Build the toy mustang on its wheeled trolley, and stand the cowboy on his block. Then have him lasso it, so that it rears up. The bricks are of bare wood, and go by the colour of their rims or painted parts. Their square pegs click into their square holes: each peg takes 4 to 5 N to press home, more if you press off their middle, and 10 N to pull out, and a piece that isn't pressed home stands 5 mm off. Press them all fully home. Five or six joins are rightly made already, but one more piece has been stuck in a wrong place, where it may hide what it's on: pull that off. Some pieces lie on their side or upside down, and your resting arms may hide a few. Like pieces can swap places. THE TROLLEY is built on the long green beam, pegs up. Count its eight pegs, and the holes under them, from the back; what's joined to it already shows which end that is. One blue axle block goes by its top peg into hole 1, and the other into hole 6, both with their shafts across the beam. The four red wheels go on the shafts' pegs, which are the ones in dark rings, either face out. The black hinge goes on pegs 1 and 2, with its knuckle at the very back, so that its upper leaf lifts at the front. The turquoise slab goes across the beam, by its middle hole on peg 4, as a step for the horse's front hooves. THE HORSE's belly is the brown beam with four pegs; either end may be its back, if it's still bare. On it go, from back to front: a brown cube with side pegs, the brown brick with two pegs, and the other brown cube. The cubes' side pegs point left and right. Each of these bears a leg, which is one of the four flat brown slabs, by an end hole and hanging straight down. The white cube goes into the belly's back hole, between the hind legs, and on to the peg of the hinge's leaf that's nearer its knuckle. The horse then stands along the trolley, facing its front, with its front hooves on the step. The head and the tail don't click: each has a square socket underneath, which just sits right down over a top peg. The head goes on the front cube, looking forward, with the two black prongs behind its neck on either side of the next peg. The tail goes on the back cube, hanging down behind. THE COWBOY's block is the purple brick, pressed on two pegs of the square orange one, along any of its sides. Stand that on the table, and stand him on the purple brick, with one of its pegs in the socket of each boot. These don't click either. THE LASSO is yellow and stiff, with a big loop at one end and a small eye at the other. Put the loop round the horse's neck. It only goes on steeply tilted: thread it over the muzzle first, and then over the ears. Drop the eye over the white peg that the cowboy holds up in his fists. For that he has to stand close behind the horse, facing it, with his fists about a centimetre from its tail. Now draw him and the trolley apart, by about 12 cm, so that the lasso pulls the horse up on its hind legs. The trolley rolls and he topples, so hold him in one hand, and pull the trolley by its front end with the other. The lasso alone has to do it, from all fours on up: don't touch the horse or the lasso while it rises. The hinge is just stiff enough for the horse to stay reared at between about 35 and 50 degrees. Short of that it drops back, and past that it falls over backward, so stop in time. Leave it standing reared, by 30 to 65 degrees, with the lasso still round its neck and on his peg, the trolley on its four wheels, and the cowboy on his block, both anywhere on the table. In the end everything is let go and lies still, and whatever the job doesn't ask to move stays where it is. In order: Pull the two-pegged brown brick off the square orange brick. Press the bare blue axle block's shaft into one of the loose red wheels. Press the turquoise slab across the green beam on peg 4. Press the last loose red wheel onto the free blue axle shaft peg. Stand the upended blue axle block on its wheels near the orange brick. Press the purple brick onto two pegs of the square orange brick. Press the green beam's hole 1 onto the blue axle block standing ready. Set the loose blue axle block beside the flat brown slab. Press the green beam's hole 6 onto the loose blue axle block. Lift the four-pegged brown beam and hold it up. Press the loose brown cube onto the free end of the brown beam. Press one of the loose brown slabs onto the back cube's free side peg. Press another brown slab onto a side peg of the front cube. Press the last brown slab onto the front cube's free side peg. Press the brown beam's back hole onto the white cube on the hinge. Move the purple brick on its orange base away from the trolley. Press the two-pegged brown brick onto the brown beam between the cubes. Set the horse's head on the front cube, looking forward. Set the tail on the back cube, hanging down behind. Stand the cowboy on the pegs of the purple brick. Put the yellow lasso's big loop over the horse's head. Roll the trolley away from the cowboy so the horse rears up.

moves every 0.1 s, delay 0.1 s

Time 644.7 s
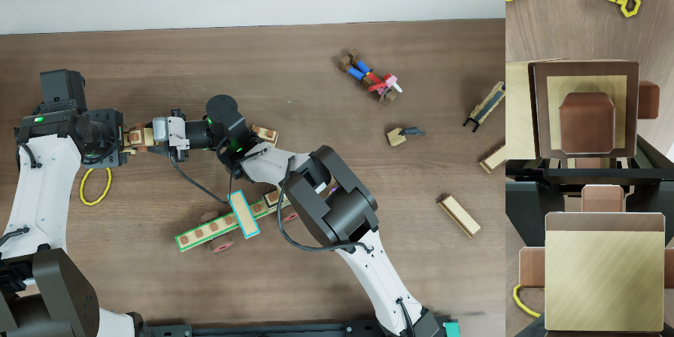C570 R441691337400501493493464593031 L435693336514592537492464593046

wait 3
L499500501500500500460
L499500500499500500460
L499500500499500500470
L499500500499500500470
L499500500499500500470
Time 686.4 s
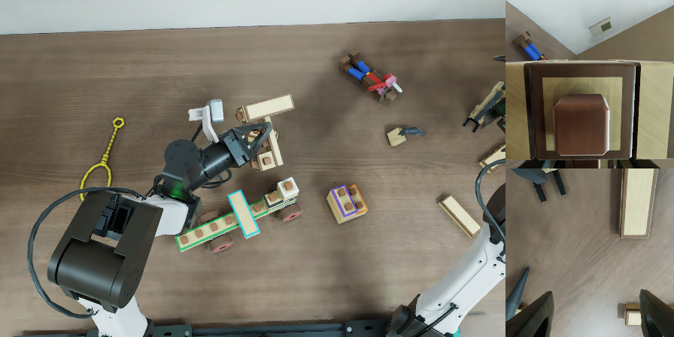C570 R624698341496600505554506416052 L506686341581502559527410466031

R525514495497497497500
R518516496498497498500
R514516496498497499500
R513518495497498499500
R512518494497499499500
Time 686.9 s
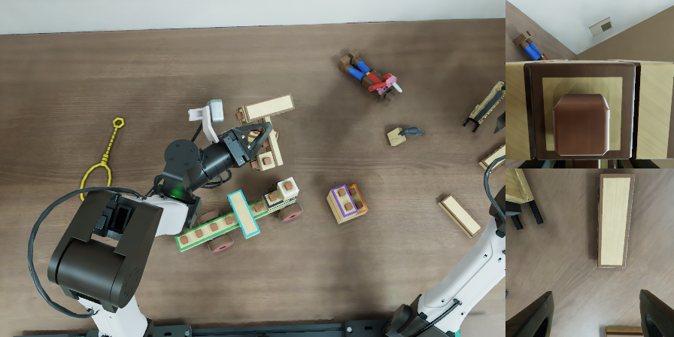C570 R632703341498600503556503417052 L506686341581502559527410466031

R510516494
R509515493
R508518492496500501500
R507519491496500501500
R507518492496500501500
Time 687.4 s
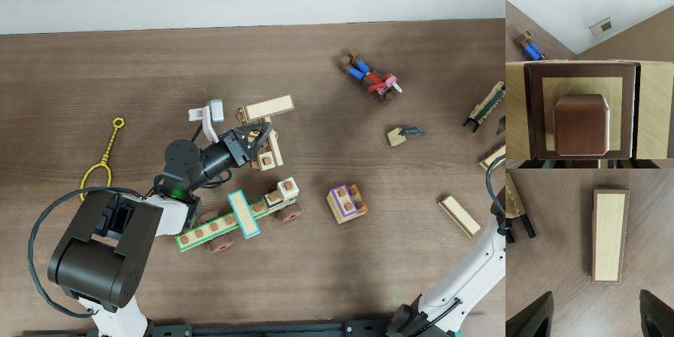C570 R635706341500600503557502418052 L506686341581502559527410466031

R505513492497500501500
R504512492497500501500
R504510492
R503510492497500501500
R503510492497500501500
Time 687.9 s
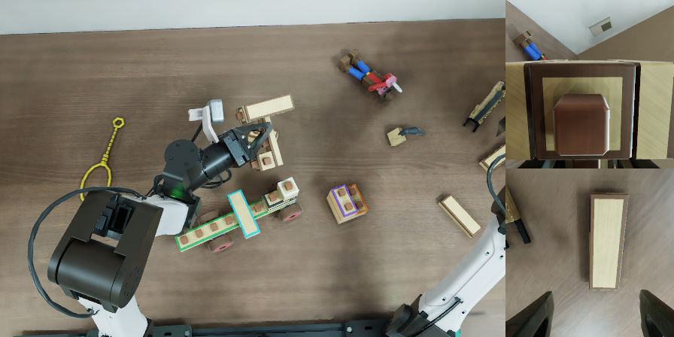C570 R635707341500600503557502418052 L506687341581502559527410466031

R503510492497500501500
R503510492497500501500
R503510492497500501500
R503510492497500501500
R503510492497500501500
R502509493497501501500
R501507495
R500503498
hold
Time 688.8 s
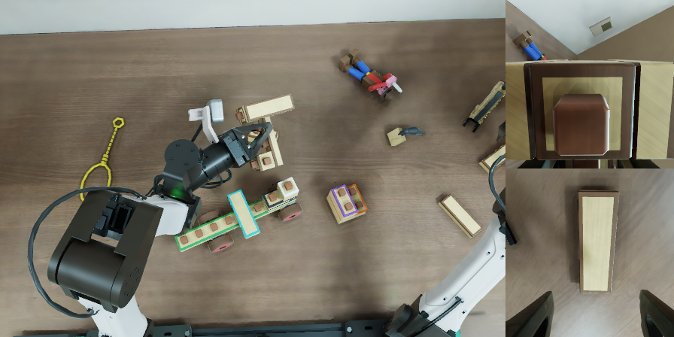C570 R636709339500600500557500418052 L506687341581502559527410466031

hold
R500512500
R501521500
R499521498
R499519497
R499516498
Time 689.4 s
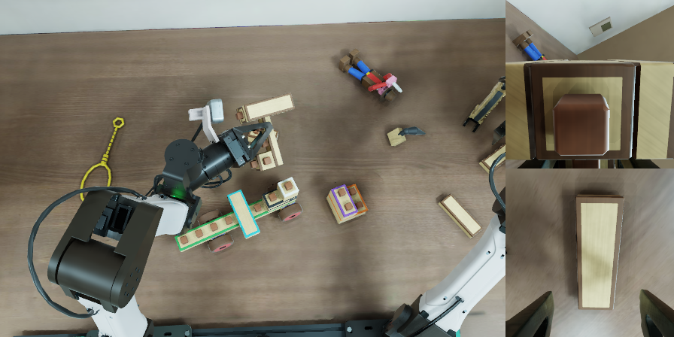C570 R637715340500600500557500418052 L506686341581502559527410466031

R500515499
R499514498
R499509498
R499507498
R500507499
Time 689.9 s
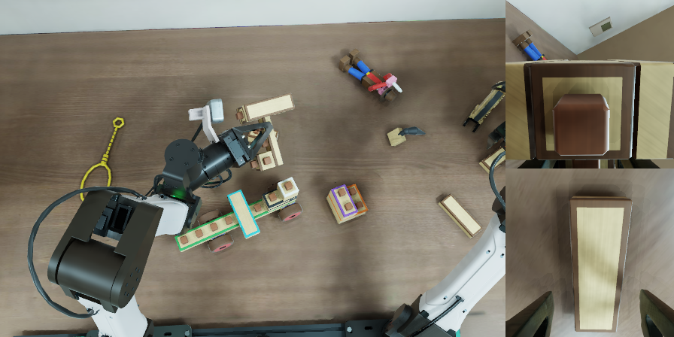C570 R637720339500600500557500418052 L506686341581502559527410466031

R500509499
R500510498
R499509498
R499505498
R499503499
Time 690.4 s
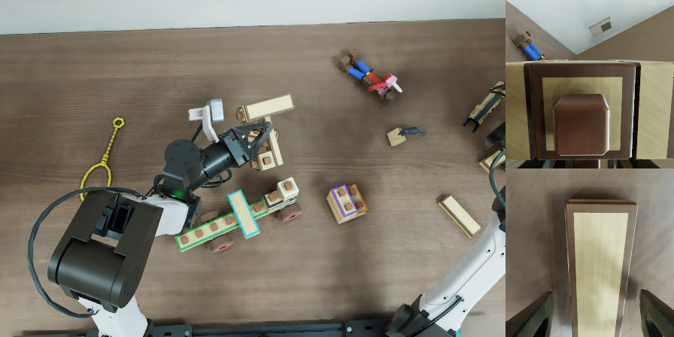C570 R637723339500600500557500418052 L506686341581502559527410466031

hold
hold
R500501499500500501460
R500501499500500501460
R500501500500500500469
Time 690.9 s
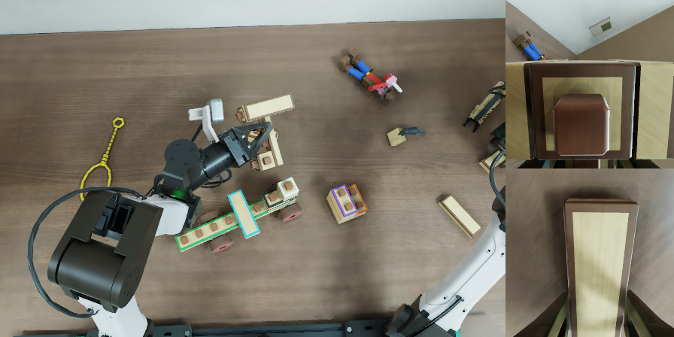C570 R637723339500600500557500418031 L506686341581502559527410466031

R500501500500500500470
R499501500500500501470
R499501500500500501470
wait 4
R497489501501500500490 L513496505496501496490
R495477502502501499490 L526491511492502492490
R495472503503501499490 L528490512491502491490
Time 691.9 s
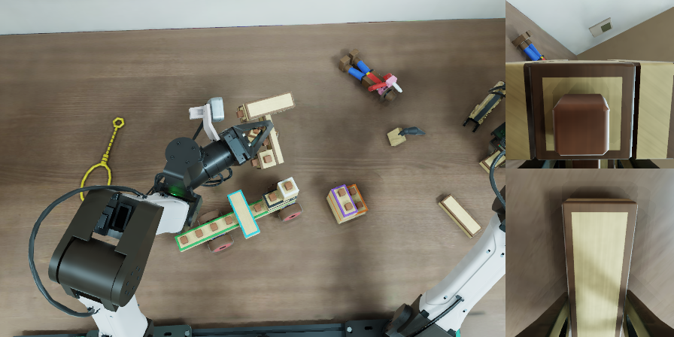C570 R637723339500600500557500418030 L507686343581502559526409468031

R493459505505501498490 L532478506490502490490
R492445509507501497490 L531468503489501490490
R483440510509502496490 L523470501493500492490
R475438513512503495490 L511472499499499493490
R463442510511504497490 L502476499502499495490
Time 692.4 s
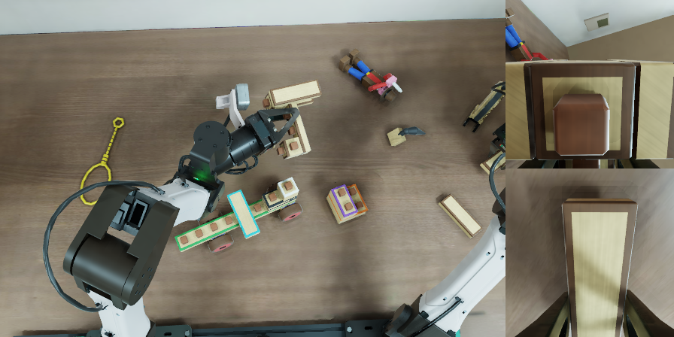C570 R633717337498600498556499417030 L519682346583503556517403481031

R468458506508504499490 L500479498503499497490
R466467503507504501490 L501479498504500497490
R462470498505505502490 L501479498504500497490
R456465498506505502490 L501479497504500497490
R466465503507504500490 L500480497504500498490
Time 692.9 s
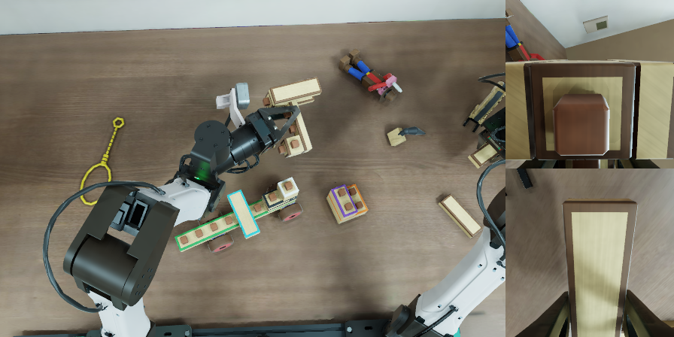C570 R621708337498600501554502416030 L519682347582503557516403482031

R465465501507505501490 L500480497504500498490
R462468497506506502490 L501480497505500498490
R455468496506506503490 L501480497505500498490
R465470499506504502490 L501480497505500498490
R465469498506505502490 L501480497505500498490
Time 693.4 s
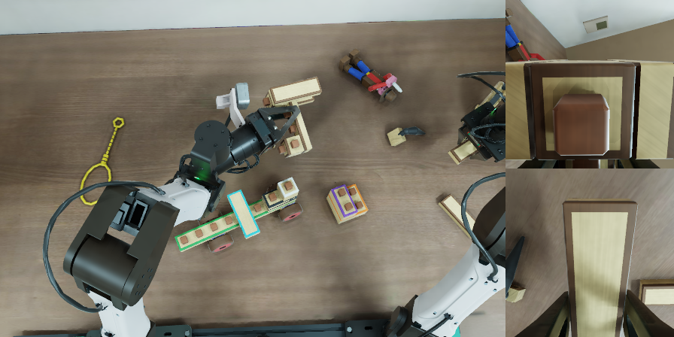C570 R608701336497600504552506415031 L519682347582503557515403482031

R462470495505506502490 L501480497504500498490
R455469494505506502490 L501482497504500498490
R465471497506505502490 L501487498503500498490
R466472496506505502490 L501493498
R463472493504506503490 L501493498
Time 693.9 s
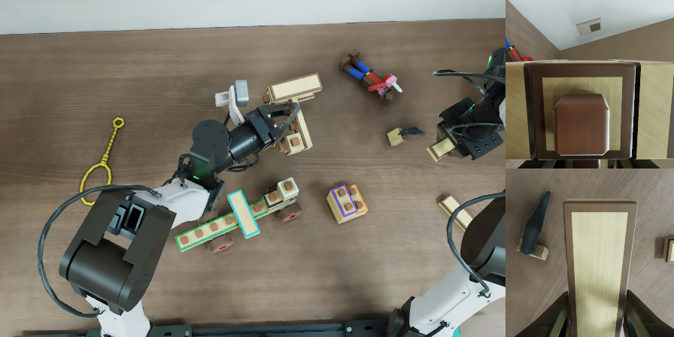C570 R595695335495600507549508413031 L519678346582500557514403480031

R456470492504506503490 L501494498
R453466494506506503490 L501494498
R454465493506506503490 L501495498
R455465492506507503490 L501494498
R468472494506506503490 L501495498
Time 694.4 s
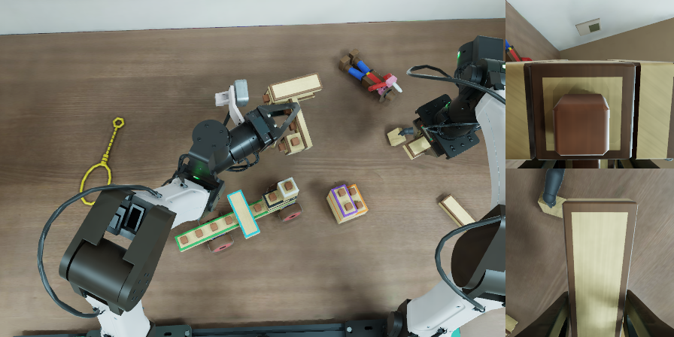C570 R578687333493599508546510412031 L519678346582500557514403479031

R468471495506507503490 L501495498
R465469494506507503490 L501495498
R457465494507506503490 L501495498
R469466497508506502490 L501495498
R470463498509506502490 L501496498
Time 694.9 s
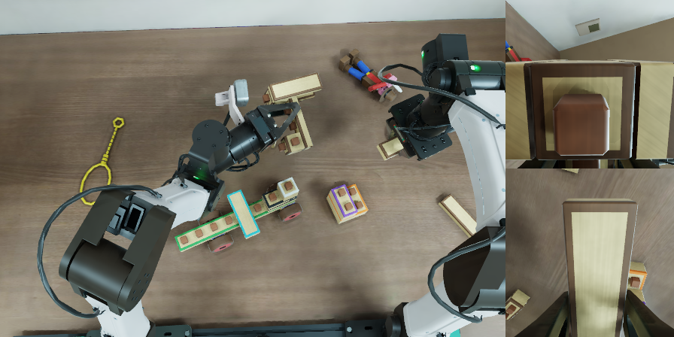C570 R566683331491599508543511410031 L519678346582500557514403479031

R467461498509507503490 L501497499
R460458497509506503490
R471462498509506502490
R472462497509507502490
R469462496509507502490
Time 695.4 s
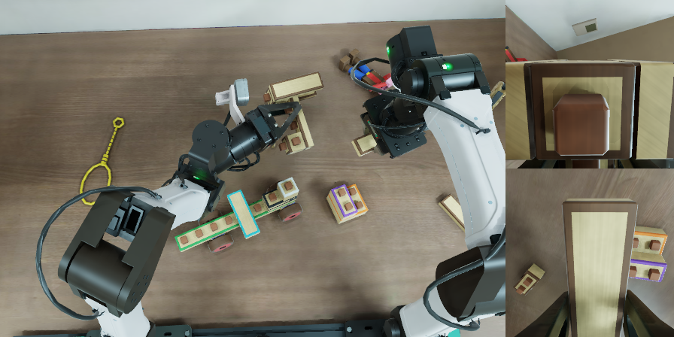C570 R553677330489599510539514409031 L519677346582499557513403478031

R462459495510507502490
R473465496509506502490
R475466496508507502490
R474465496507507502490
R469465496508507502490
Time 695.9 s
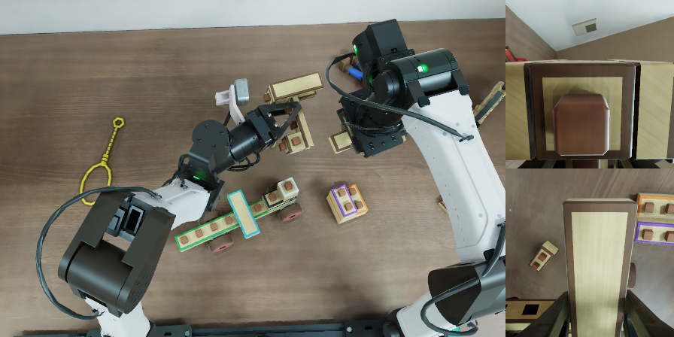C570 R540669328488598514536517408031 L519677346582499557513403478031

R473472498506506502490
R479486500504507501490
R484493502504506501490
R486496502504505501490
R488496502505504501490
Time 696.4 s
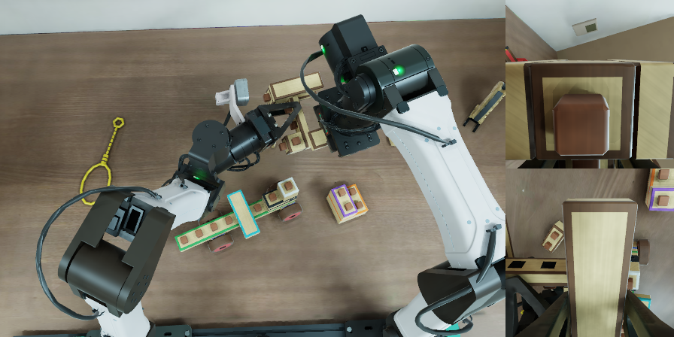C570 R531664327487598517532521408031 L519677346582499557513403478031

R490497501504503501490
R491500499502503500490
R492500498502503500490
R491501499502503500490
R492501499502502500490
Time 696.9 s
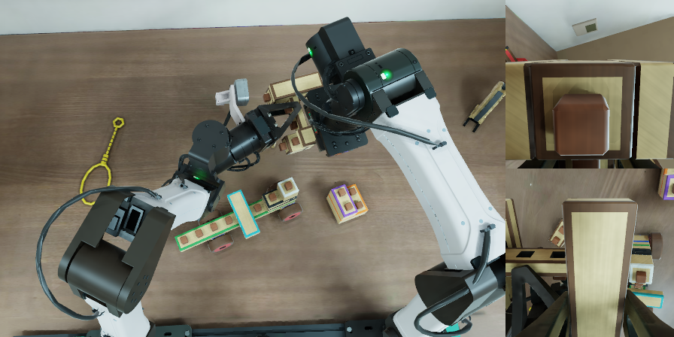C570 R527665328485597520530524408031 L519677346582499557513403478031

R495500499
R497499498
R499498498
R499497498
R499497498
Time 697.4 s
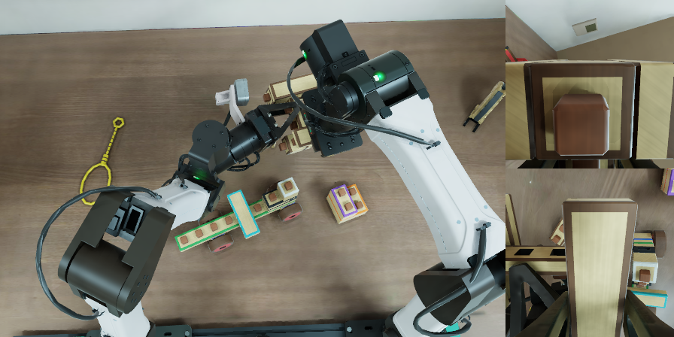C570 R525666328485597520530524407031 L519677346582499557513403479031

R498496498
R499496498
R499496498
R499496498
R499496498
R499496498
R499496498
R500496499
R500496499
R501496499
R500496498
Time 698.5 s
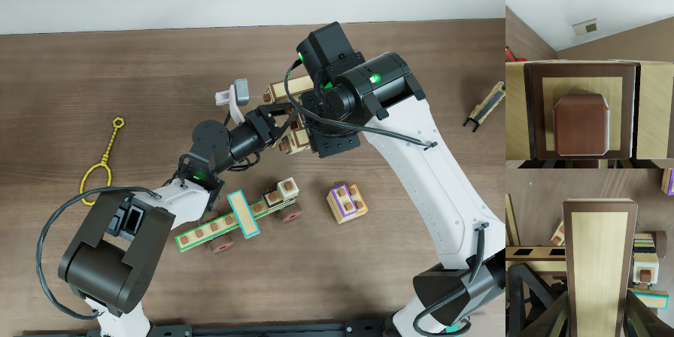C570 R525666328487597521529524407031 L519677346582499557513403479031

R500495498
R500495499
R501495499
R501495499
R501495499
R500495499
R501495499
R501495499
R500495499
R501495499
R501495499
R500495499
R501495499
R501495499
R501495499
R501495499
R501495499
R500495499
R501495499
R499499500
R498502501 L499500500
R498505500 L499499500
R498504500
R497504499
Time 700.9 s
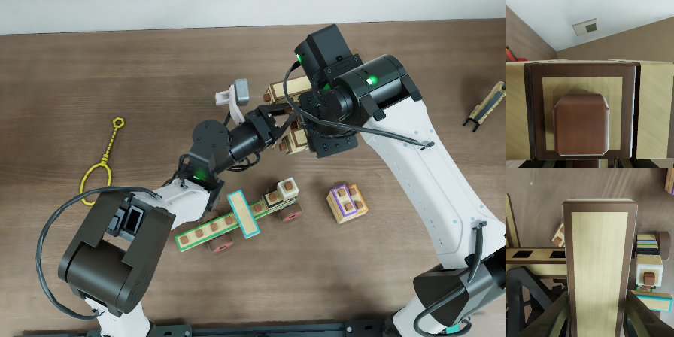C570 R524668329486597521529524407031 L519677346582499557513403479031

R497503500
R497504500
hold
hold
hold
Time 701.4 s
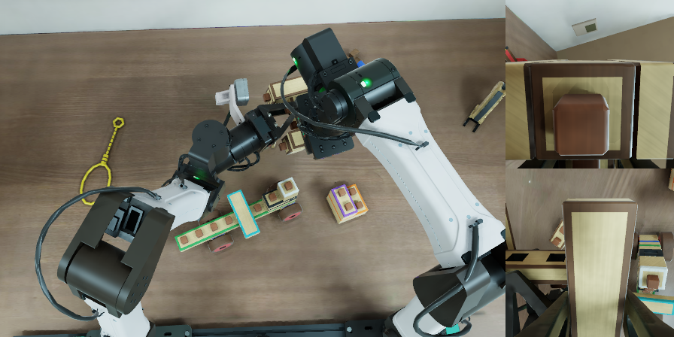C570 R523670329486597522529525408031 L519676346582499557513403478031

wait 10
R500503500499500499490
R500506501
R500507501498500498490
R500509502497501498490
R499510502497500498490
R499511503496500498490
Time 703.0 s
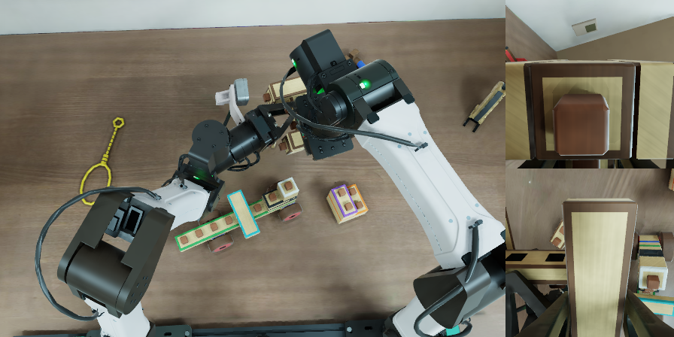C570 R523670329487597522529525408031 L519676346582499557513403478031

R499511502496500498490
R499511503496500498490
R499511502496500498490
R499510502497500498490
R499510502497500498490
R499510502497500498490
R499510502496500498490
R499510502496500498490
R499510502497500498490
R499510503497500498490
R499510502497500498490
R499510502496500499490
R499510502496500499490
R499510502497500499490
R499510502496500499490
R499510502496500499490
R499510502497500499490
R499510502496500499490
R499510502496500498490
R499510502496500499490
R499510502497500499490
R499510502497500499490
R499510502496500499490
R499510502496500499490
R499510502497500499490
R498510501496500499490
R497510500495500499490
R495510499495499501490
R492509498494499503490
R497509501496500500490
R502509505498501497490
R504509506499501495490
R506509508500501494490
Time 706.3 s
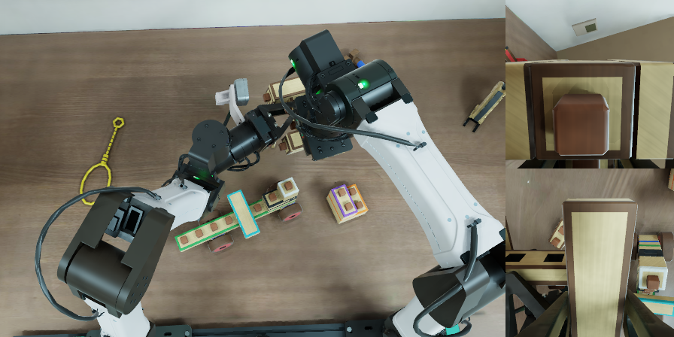C570 R523671329487597522529525407031 L519676346582499557513403479031

R500509505498500498490
R495509503496500501490
R493509502496499503490
R490508501495499504490
R495508503497500501490
R500509506498500498490
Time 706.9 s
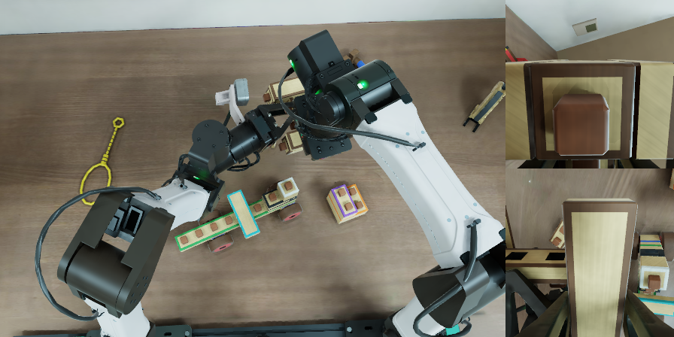C570 R523670329487597522529525408031 L519676346582499557513403479031

R502509507499501497490
R504508508500501496490
R505508509500501495490
R502509507499501497490
R498509505498500499490
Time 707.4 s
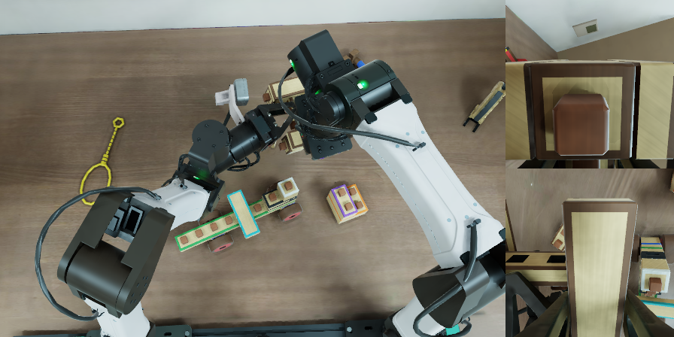C570 R523670329488597523529526408031 L519676346582499557513403479031

R496509504497500501490
R496509504497500500490
R496509504497500500490
R496509504497500500490
R496509504497500500490
R496508504
R497508504
R497508503
R498507503 L501500498
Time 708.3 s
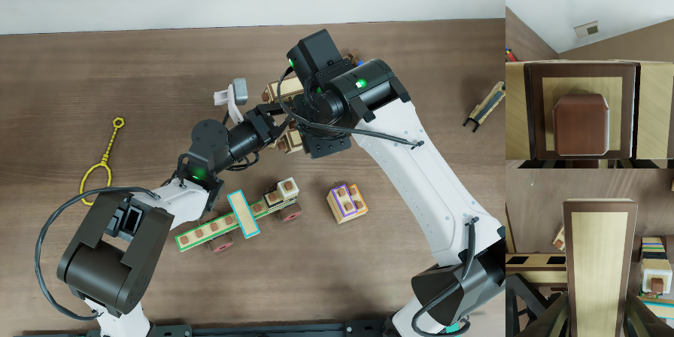C570 R523671330488597523529525408031 L518677347582499558514403479031

R498507503 L501499498
R498507503 L501500498
R498507503 L501500498
R498507503 L501499498
R499507502 L502500497
R499507501 L503500497
R499506501 L503499497
R496513496495498501490 L503491497501502498490
R492518490493496502490 L504483497503502496490
R487518488492495504490 L505483496502502496490
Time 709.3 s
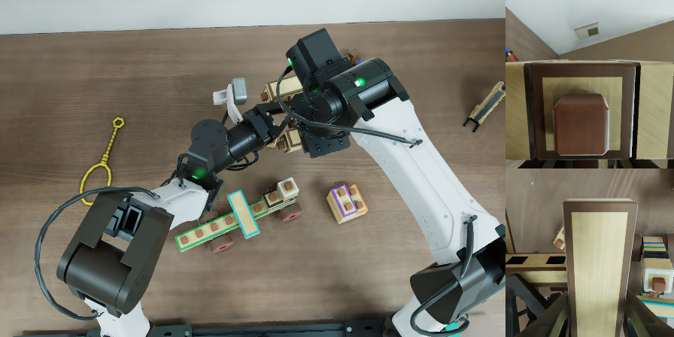C570 R522671330487597522529525408031 L518676347581499558514403478031

R484515486492495505490 L506486495502503497490
R489515484492496503490 L504486497502502497490
R494517483491496500490 L503486498502501497490
R495514487493497500490 L503489498501501497490
R496511490495497500490 L503491499
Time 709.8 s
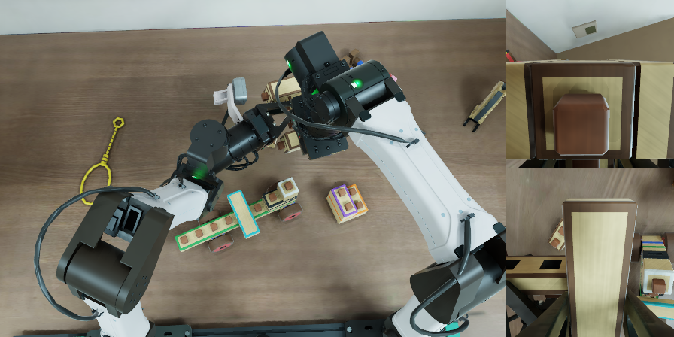C570 R522673330487597521529524407031 L518676346582498557513403478031

R497509493497498500490 L502493499501500498490
R498508495498498500490 L502495499500500499490
R500507497499499499490 L502497499
R501505499500500499490 L502499498
R501505499 L502499498500500500490
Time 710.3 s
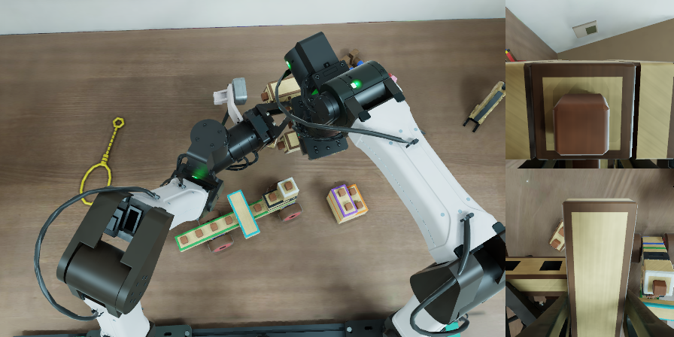C570 R522673330487597521529524407030 L518676347582499558514403478031

R501505498 L503499498
R501505498 L503499498
R501505498 L503498497
R501505498 L503498497
R501504498 L503498497
R501504498 L503498497
R501504498 L503498497
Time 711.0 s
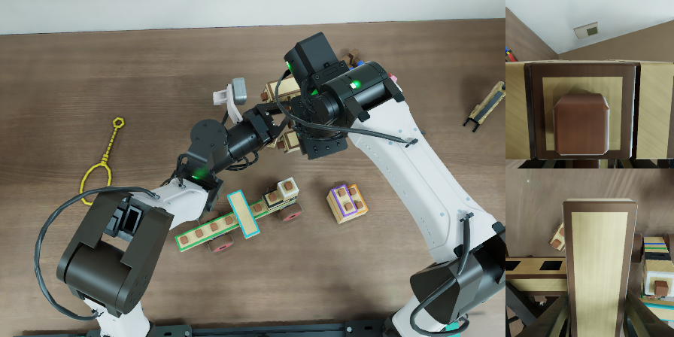C570 R522673330487597522529525407031 L518677347581499558514403479031

R501504498 L503498497
R502509498498500498490 L505490495502502498490
R502513498498500497490 L506483494503503496490
R502516499497500496490 L507479493503504495490
R503518499496500496490 L508475492504505495490
R503520499495500495490 L508472492504505494490
R503522499495500495490 L509470491505505494490
R504523499495500495490 L509467490505506493490
R504525499494500494490 L510465490506506493490
R504527498494500494490 L510462489506507492490
R504527498494500494490 L510461489506507492490
R505527498494500494490 L511461489506507492490
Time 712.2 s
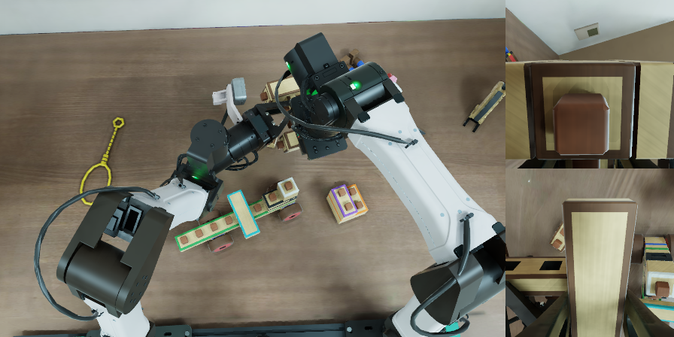C570 R522674330487597522529525408030 L518677347581499559514403479031

R505527498493500494490 L511461489506507492490
R504527498493500494490 L511460489506507491490
R504526498494500494490 L511460488506507491490
R504526498494500494490 L511461488506507492490
R504527498493500494490 L510461489506507492490
R505527498493500494490 L511461488506507491490
R504526498494500494490 L511460488506507491490
R504527499494500494490 L511461489506507492490
R504528499494500494490 L510462489506507492490
R504528499494500494490 L511462488506507492490
R504528499494500494490 L511462488506507492490
R504528498493500494490 L511462488506507492490
R505528498493500494490 L511462488505508491490
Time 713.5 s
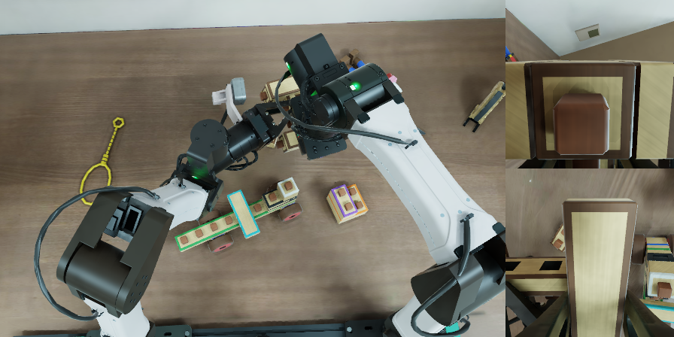C570 R522674331487596523529526408030 L518677347581499559515404478031

R505528498493500494490 L511462488505508491490
R504528498493500494490 L511462488505508491490
R505528498493500494490 L511462488505508491490
R505528498493500494490 L511462488505508492490
R504528498493500494490 L511463488505508492490
R504530498493500493490 L511466488504507492490
R504530498493500493490 L511466489504507493490
R504530498492500493490 L510466489504507493490
